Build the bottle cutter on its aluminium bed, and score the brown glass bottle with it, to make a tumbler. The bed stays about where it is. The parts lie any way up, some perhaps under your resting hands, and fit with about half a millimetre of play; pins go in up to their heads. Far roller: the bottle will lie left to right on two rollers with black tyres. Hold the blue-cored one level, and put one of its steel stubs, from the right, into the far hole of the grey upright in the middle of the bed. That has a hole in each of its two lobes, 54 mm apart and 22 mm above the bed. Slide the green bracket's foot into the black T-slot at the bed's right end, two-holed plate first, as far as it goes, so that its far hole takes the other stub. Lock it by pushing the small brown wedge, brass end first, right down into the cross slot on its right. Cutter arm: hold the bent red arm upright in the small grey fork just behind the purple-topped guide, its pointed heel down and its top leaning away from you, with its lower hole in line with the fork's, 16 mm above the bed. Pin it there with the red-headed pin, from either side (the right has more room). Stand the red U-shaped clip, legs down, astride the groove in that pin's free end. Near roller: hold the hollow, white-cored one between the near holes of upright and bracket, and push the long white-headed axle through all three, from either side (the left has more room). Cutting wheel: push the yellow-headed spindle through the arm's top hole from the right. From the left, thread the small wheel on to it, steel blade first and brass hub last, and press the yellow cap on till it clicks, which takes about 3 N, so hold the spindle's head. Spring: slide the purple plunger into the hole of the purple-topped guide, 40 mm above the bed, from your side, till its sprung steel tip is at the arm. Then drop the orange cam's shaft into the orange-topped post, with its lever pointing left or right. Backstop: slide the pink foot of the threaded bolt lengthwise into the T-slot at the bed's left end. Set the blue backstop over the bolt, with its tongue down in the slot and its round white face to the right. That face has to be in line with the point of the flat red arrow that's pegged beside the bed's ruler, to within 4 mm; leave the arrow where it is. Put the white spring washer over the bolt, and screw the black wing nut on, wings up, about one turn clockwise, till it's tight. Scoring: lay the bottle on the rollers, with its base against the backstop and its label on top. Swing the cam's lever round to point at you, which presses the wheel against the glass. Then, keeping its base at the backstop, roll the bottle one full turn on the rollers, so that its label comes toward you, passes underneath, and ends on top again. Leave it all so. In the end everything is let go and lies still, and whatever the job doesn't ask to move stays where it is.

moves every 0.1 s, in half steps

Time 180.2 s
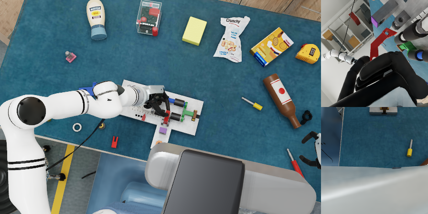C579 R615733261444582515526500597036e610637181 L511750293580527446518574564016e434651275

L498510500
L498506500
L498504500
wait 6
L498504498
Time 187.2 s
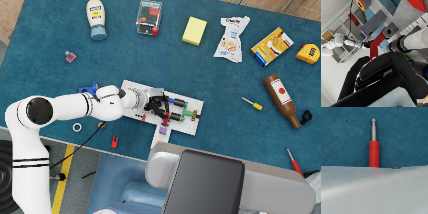C579 R632778239482587547593500536027e608687184 L510757292580527446518574564016e436656276

R497512503
R500500500
R500500500
hold
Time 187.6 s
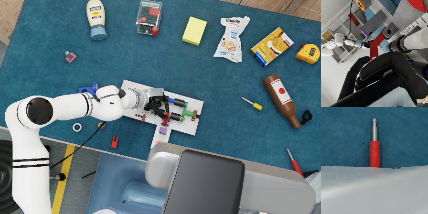C579 R632778239481586547593501537027e608688184 L510757292580527446518575564016e436656276

hold
hold
R500498500500500498475
R500498500502500498475
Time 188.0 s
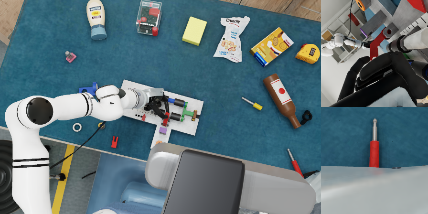C579 R632777239482587547593500537015e608687184 L510757292580527446518575564016e436656276

R498500502502500500489
R498502500500500502489
R500502498500500500489
hold
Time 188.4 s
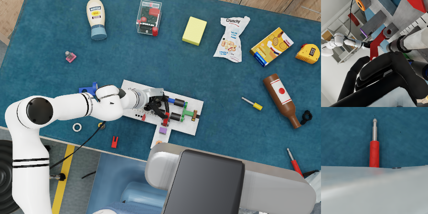C579 R632777240482586547593500537015e608688184 L510757292580527446518575564016e436656276

hold
hold
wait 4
R500474500
R500448500
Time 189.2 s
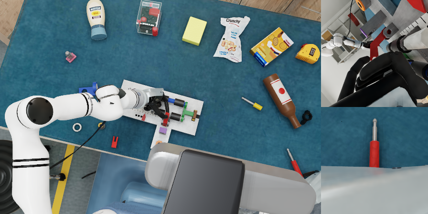C579 R631775239481586547593500537015e609686184 L510757292580527446518575564016e436656276

R474438514500494500490
R444444526498488502490
R426468536499482504490
R430484536498482502490
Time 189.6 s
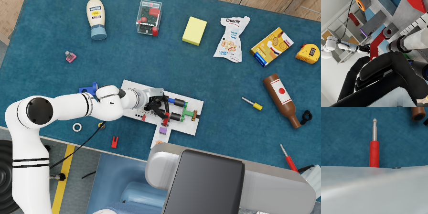C579 R621766244477587544589501545015e610682185 L510757292580527446518575564016e436656276

R429496532497482503490
R454498522499488504490
R454500522501488504490
R444500524498482502490
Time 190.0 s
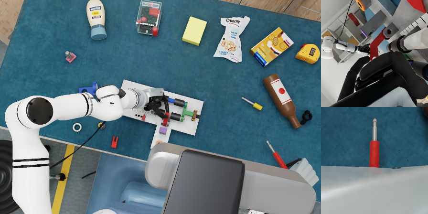C579 R611766248472587540585503553015e610685189 L510757292580527446518575564016e436656276

R426500534497476503490
R456500522498486502490
R454498522499486504490
R444500524497480503490
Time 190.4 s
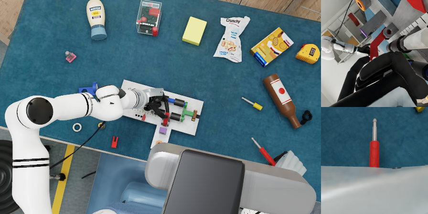C579 R601766253466587535578505563015e609686194 L510757292580527446518575564016e436656276

R425500532497476505490
R453500520498486502490
R453498520498484502490
R444500524497480503490
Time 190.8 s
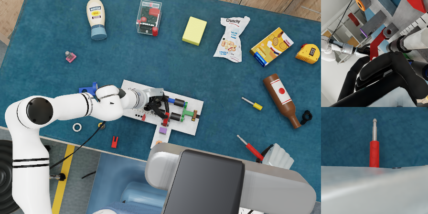C579 R591766257461588528569508572015e607688199 L510757292580527446518575564016e436656276

R427500532497474505490
R453500518498484502490
R455500518498484502490
R442500525497480503490
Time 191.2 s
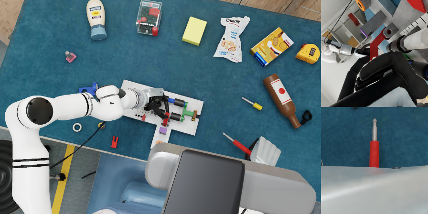C579 R580766262456587521559510580015e606689204 L510757292580527446518575564016e436656276

R425498532497476505490
R453498520499486504490
R455498520498486502490
R444500524497482503490
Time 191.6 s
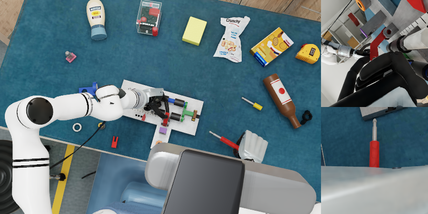C579 R570766266453587514549513586015e603689210 L510757292580527446518575564016e436656276

R426498534499478504490
R456500522498486502490
R455500520498488502490
R446500524498486500490
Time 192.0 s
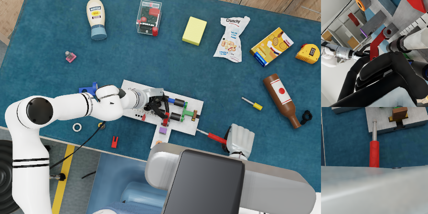C579 R560766271450586508539515591015e600690216 L510757292580527446518575564016e436656276

R425498532498482502490
R453500520498488502490
R459500519500492502490
R459504519498492500490
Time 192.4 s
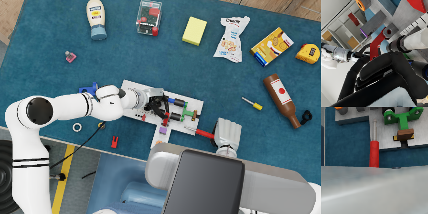C579 R550766275449586503532516593015e595691222 L510757292580527446518575564016e436656276

R451502521498490502490
R461502519500494502490
R478502511
R485510505
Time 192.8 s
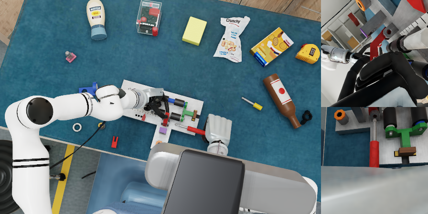C579 R544767278448585501529516594015e591693226 L510757292580527446518575564016e436656276

R491516504
R489516504
R490514502
R490512502
